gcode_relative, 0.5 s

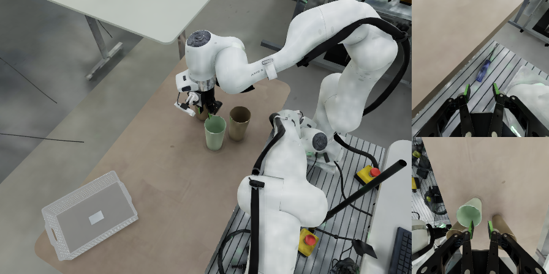R 441 -119 207, -6 0 -100, 99 -10 -6, 37. L 147 -359 -75, 39 -45 -80, -73 -68 3, 61. Camera 155 420 1056, 24 -45 -86, -88 -47 0

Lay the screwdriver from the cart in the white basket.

T1 G91 G1 X-3.7 Y-0.4 Z-39.7 A0.0 B0.0 C0.0 S36.4
T2 G91 G1 X12.6 Y-16.5 Z-37.7 A1.9 B-0.5 C-1.8 S61.0
